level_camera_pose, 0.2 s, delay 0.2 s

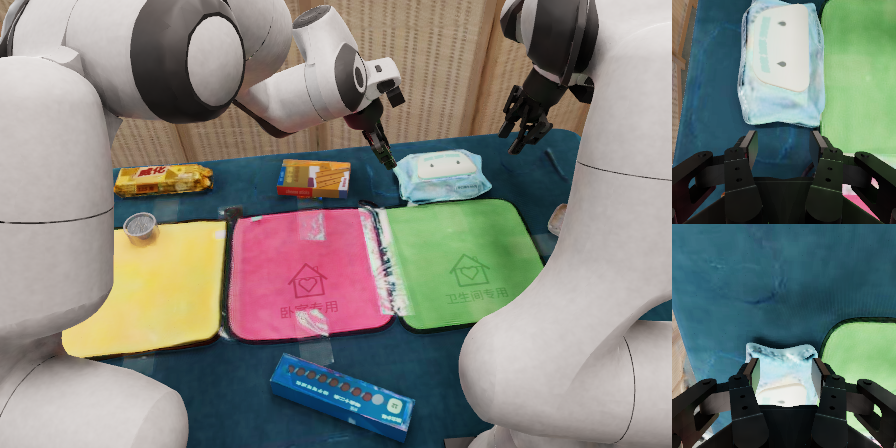R 351 665 820, -29 96 -5, 16 0 -99, 47. L 91 666 781, 42 91 7, 16 0 -99, 47. Camera 771, -1 75 66, 100 2 0
R588666455471596495516500401047 L523666445542591507516500401047

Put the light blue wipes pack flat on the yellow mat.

R588671455471596495516500401047 L523671445542591507516500401046
